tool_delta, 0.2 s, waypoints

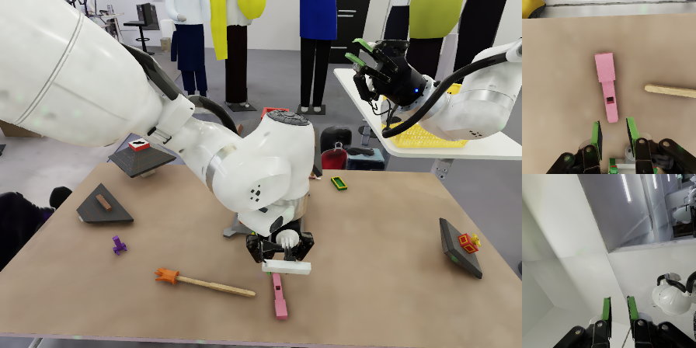R 190 121 597, -85 -51 -10, -48 84 -25, 23. L 47 521 394, 0 100 -4, -100 0 -8, 35. Camera 577, 1 57 82, 100 -2 0

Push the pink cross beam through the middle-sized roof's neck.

L499498501499500501499
